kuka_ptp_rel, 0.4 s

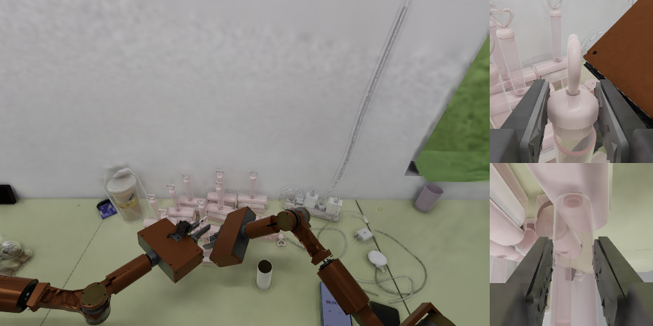R joints 156 -98 -102 -66 42 68 137, 655 116 99, 20 74 -64, -96 26 0, 18. L joints 26 52 -6 -109 43 48 -102, 658 125 180, 75 -63 -21, -64 -77 1, 21. Base. Camera 253 -2 733, 78 1 -62, 1 -100 -1

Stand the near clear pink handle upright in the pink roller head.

R: GRIP(13.5)
L: PTP_REL {A1 0.29, A2 0.25, A3 -0.06, A4 0.64, A5 0.57, A6 -0.25, A7 -0.18}
L: GRIP(17.1)
